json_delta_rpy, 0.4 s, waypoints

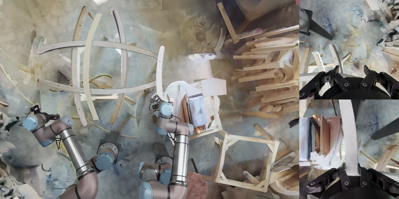R 469 -54 652, 0 0 -100, -44 90 0, 44. L 205 656 684, 0 0 -100, -20 98 0, 87. Camera 587 156 2285, -7 -7 -100, 26 -96 5

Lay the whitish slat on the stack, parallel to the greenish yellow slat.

{"right": {"position": {"x": 70.9, "y": 197.3, "z": -37.8}, "rotation": {"roll": 0.0, "pitch": -0.2, "yaw": -4.0}, "grip": 0.05}, "left": {"position": {"x": 0.4, "y": -0.3, "z": 0.0}}}
